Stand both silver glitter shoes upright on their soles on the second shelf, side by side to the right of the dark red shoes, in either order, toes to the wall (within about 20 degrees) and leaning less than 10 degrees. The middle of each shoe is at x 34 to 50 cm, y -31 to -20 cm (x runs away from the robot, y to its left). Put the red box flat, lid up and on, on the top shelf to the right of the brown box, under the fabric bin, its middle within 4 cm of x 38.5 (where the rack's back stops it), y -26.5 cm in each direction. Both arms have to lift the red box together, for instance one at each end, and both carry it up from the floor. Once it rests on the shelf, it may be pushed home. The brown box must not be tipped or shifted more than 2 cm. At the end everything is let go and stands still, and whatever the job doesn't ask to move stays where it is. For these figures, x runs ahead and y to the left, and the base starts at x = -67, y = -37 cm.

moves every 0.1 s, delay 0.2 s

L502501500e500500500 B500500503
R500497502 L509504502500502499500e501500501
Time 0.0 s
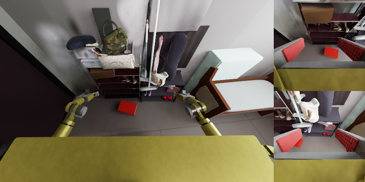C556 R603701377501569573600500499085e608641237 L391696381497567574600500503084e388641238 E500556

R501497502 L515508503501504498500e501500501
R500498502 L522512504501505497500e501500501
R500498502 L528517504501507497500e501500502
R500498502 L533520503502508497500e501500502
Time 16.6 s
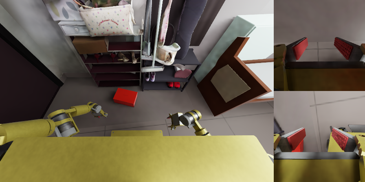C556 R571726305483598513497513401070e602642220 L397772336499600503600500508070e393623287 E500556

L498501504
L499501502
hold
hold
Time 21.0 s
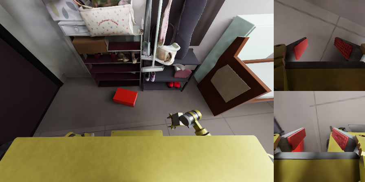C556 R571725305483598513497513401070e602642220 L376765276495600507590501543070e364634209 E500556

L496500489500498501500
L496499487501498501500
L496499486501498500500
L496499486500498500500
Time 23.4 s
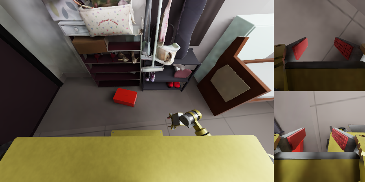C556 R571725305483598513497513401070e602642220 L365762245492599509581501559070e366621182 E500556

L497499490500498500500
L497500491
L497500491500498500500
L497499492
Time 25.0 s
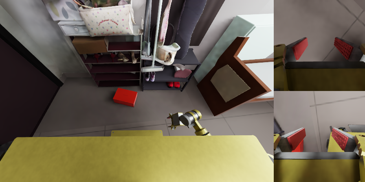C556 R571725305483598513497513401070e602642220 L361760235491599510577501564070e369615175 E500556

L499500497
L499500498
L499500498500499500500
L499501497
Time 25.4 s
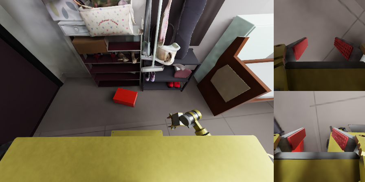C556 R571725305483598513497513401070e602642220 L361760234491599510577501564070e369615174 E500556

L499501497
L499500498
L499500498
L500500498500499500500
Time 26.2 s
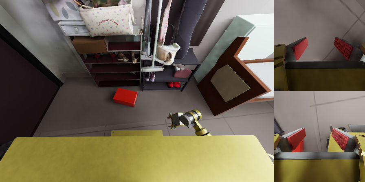C556 R571725305484598513497513401070e601642220 L360760233491599510576501565070e369614176 E500556

hold
B505500495
B510499490
B515499485
B518498483
B519498482
B519497482
B519497482
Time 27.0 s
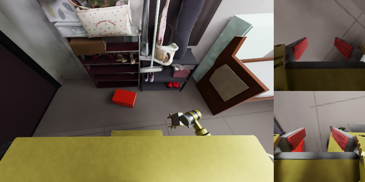C556 R572725314484598513497513401070e603642228 L362760242491599510576501565070e372614182 E500556

B519497482
B519497482
B519498482
B518498482
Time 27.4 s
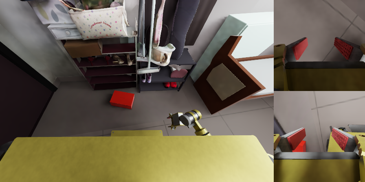C556 R572727310484598513496513401070e603644224 L362762239491599510576501565070e371616180 E500556

B518498482
B518497482
B519497482
B519497482
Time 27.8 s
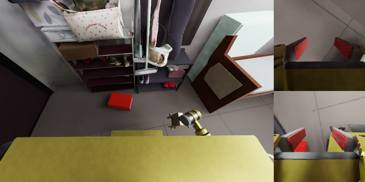C556 R572724313484598513496513401070e603640227 L361758242491599510576501565070e371613182 E500556

B519497482
B519497482
B519497482
B519498482
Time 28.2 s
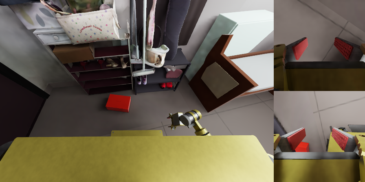C556 R572724309483598513497513401070e603641223 L362759236491599510576501565070e371613177 E500556

B519498482
B519498482
B519497482
B519497482
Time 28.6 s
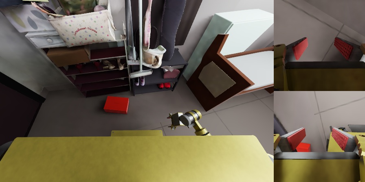C556 R578723310484598513497513401070e609640225 L367758238491599510576501565070e377612179 E500556

B519497482
B519497481
B519498481
B519498481
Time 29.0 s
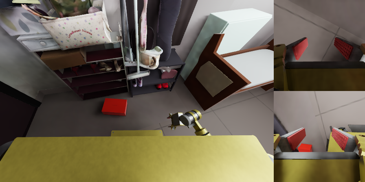C556 R574723312483598513497513401070e605640226 L364758239491599510576501565070e373612180 E500556

B519498482
B519497482
B519497482
B519497482
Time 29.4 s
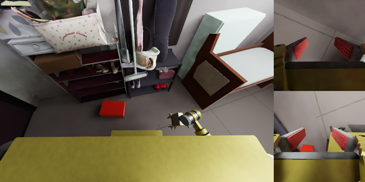C556 R572723310483598513497513401070e603640225 L362758237491599510576501565070e371612178 E500556

B519498482
B519498482
B519498482
B519497482
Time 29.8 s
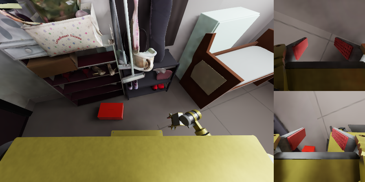C556 R572723309484598513496513401070e603640223 L362758237491599510576501565070e371612178 E500556

B519497482
B519497482
B519498482
B519498481
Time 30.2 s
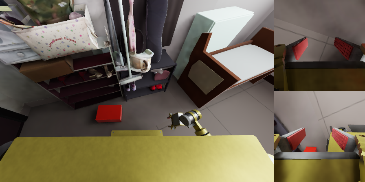C557 R575725306484598513496513401070e606642220 L365760234491599510576501565070e374614175 E500556

B519498481
B519498482
B519497482
B519497482
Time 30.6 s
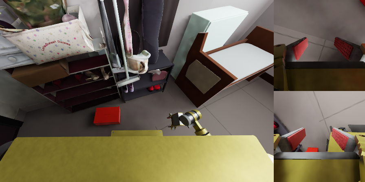C556 R575726310484598513497513401070e606642225 L364760238491599510576501565070e374615179 E500556

B519497482
B519498482
B519498482
B519498482
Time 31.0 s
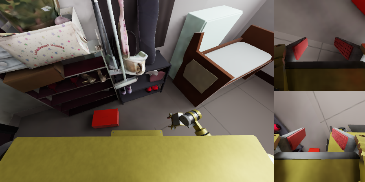C555 R578720312484598513497513401070e609637227 L367755240491599510576501565070e377609181 E500556

B519498482
B520498482
B520498481
B520498481
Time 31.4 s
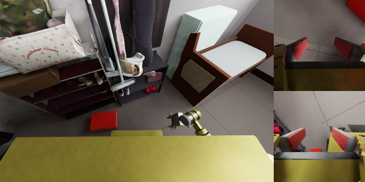C556 R573723310484598513496513401070e604640225 L363758240491599510576501565070e372612180 E500556

B519497482
B519497482
B519497482
B519498482
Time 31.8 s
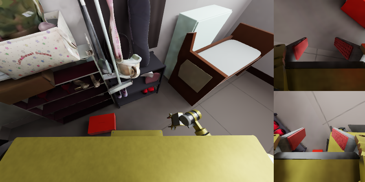C556 R574725313483598513497513401070e605641227 L364760239491599510576501565070e373614180 E500556

B519498482
B519498482
B519498482
B519498482
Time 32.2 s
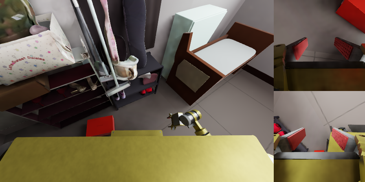C557 R575724310484598513497513401070e606641224 L364759238491599510576501565070e374613179 E500556

B519498482
B519498481
B519498481
B519498482
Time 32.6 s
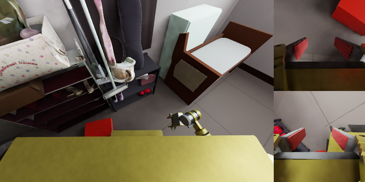C556 R575723310484598513496513401070e606640225 L365758239491599510576501565070e374612180 E500556

B519498482
B519498482
B519498482
B520498482
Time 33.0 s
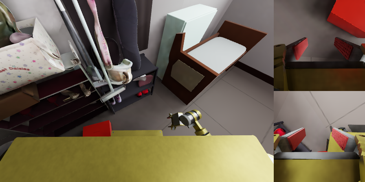C556 R574723310484598513496513401070e604640224 L363758239491599510576501565070e372612180 E500556

B520498482
B520498482
B519498481
B519498482
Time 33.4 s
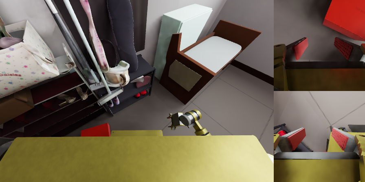C556 R573723310484598513496513401070e604640225 L362758239491599510576501565070e372612179 E500556

B519498482
B519498482
B519498482
B519498481
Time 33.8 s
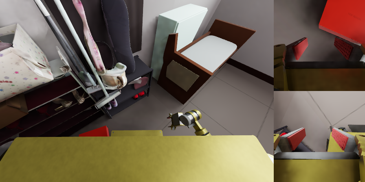C557 R575724310483598513497513401070e606641225 L365759237491599510576501565070e375613178 E500556

B519498481
B519498482
B519498482
B519498482
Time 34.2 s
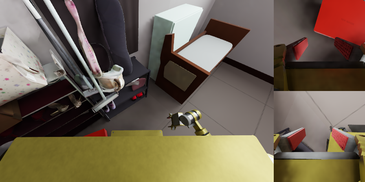C556 R573723306484598513496513401070e604640220 L363758234491599510576501565070e372612175 E500556

B519498482
B519498482
B520498482
B520498481
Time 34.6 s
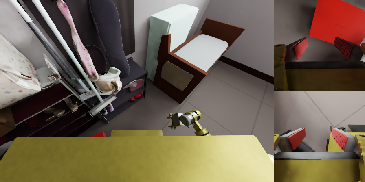C556 R578723308483598513497513401070e610640223 L368758234491599510576501566070e378612175 E500556

B520498481
B519498482
B519498482
B519498482
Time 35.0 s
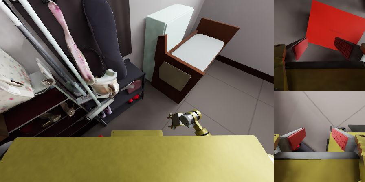C557 R574725309484598513496513401070e604642224 L363760238491599510576501565070e373614178 E500556

B519498482
B519498482
B519498482
B519498482
